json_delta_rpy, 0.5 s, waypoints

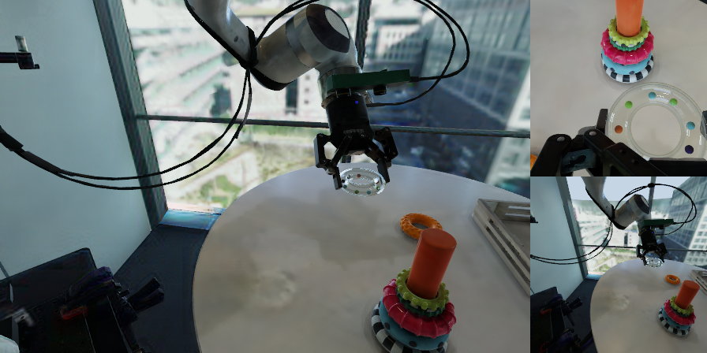R 621 -183 173, -32 -60 -73, -87 50 -3, 84. Camera 204 -434 436, 54 70 -47, 79 -62 -1

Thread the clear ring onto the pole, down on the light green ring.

{"arm": {"position": {"x": -33.9, "y": -67.6, "z": 40.7}, "rotation": {"roll": 1.7, "pitch": 1.6, "yaw": -5.1}, "grip": 0.49}}
